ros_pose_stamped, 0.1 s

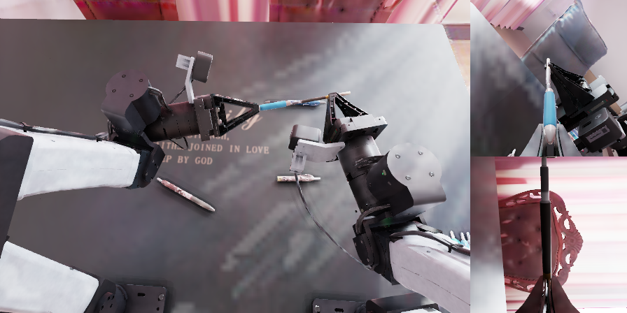R 345 -149 176, 97 25 -3, 3 1 100, 3. L 321 -6 179, 24 -97 -1, -63 -17 75, 9. Camera 59 -11 557, 41 6 -91, 7 -100 -3
right_pose: {position: {x: 0.3446, y: -0.1488, z: 0.1760}, orientation: {x: 0.439, y: 0.567, z: 0.552, w: 0.426}}
right_gripper: {position: 0.0035}
left_pose: {position: {x: 0.3209, y: -0.0061, z: 0.1794}, orientation: {x: 0.691, y: -0.165, z: 0.326, w: 0.624}}
left_gripper: {position: 0.0089}

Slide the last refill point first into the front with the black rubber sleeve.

right_pose: {position: {x: 0.3455, y: -0.1483, z: 0.1783}, orientation: {x: 0.439, y: 0.564, z: 0.553, w: 0.428}}
right_gripper: {position: 0.0000}
left_pose: {position: {x: 0.3208, y: -0.0061, z: 0.1795}, orientation: {x: 0.690, y: -0.166, z: 0.327, w: 0.624}}
left_gripper: {position: 0.0000}
